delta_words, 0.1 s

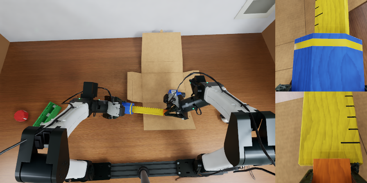R 132 712 178, -77 62 -15, 19 45 87, 20. L -75 732 206, 79 61 12, -10 32 -94, 53. Camera 797, -1 93 37, 100 1 0

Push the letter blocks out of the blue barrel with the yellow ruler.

R left 2 down 1 near 2 tipnear 1 close 4 L left 5 down 5 ccw 1 tipleft 2 close 40
